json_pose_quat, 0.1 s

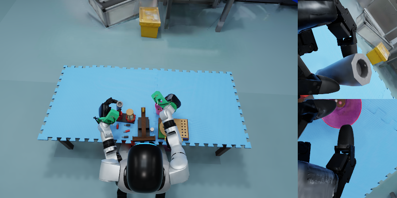R 441 -101 128, 22 45 -86, 91 -41 1, 25, tips 6 70 125, 3 104 119, -42 46 51. L 391 160 166, 49 -79 -38, -85 -33 -41, 32, tips -6 -69 129, -7 -108 124, -46 -48 60. Camera -132 -2 1105, 52 -1 -85, 1 -100 2
{"right": {"position": [0.441, -0.101, 0.128], "rotation": [0.135, -0.811, -0.525, -0.223], "gripper": 0.025, "thumb": [0.006, 0.070, 0.125], "index": [0.003, 0.104, 0.119], "middle": [-0.042, 0.046, 0.051]}, "left": {"position": [0.391, 0.160, 0.166], "rotation": [0.153, 0.614, -0.558, 0.537], "gripper": 0.032, "thumb": [-0.006, -0.069, 0.129], "index": [-0.007, -0.108, 0.124], "middle": [-0.046, -0.048, 0.060]}}

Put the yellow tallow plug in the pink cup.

{"right": {"rotation": [0.135, -0.811, -0.524, -0.223], "gripper": 0.032, "index": [0.003, 0.103, 0.118]}, "left": {"position": [0.394, 0.172, 0.159], "rotation": [0.190, 0.655, -0.476, 0.555], "gripper": 0.000, "thumb": [-0.006, -0.068, 0.129]}}
